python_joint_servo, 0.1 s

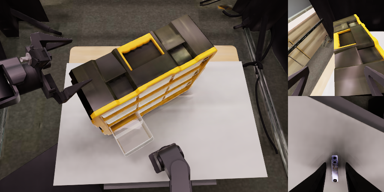R joints -84 19 113 -68 99 -26 -62, 505 -84 12, 0 -1 -100, -98 19 0, 35. L joints 92 -55 -82 137 38 62 -81, 426 223 375, 94 1 -35, -11 -94 -31, 99. Camera 412 -41 776, 22 25 -94, 82 -58 4
right.servo_j([-1.474, 0.326, 1.968, -1.194, 1.730, -0.458, -1.088])
right.gripper.move(0.035)
left.servo_j([1.613, -0.957, -1.423, 2.396, 0.658, 1.090, -1.414])
left.gripper.move(0.099)

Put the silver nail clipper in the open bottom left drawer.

right.servo_j([-1.473, 0.320, 1.966, -1.191, 1.729, -0.459, -1.085])
right.gripper.move(0.036)
